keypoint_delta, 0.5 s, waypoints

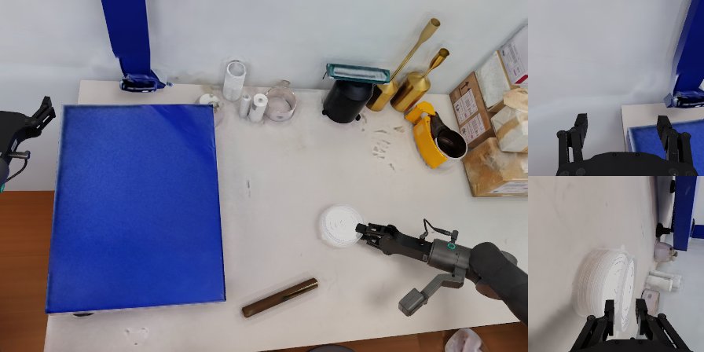R 360 803 242, -81 43 39, -39 -90 19, 22. L -281 639 383, 1 30 96, 100 1 -2, 72. Camera 865, 17 90 40, 98 -19 0

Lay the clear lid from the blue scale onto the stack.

R502488498513518494503514498
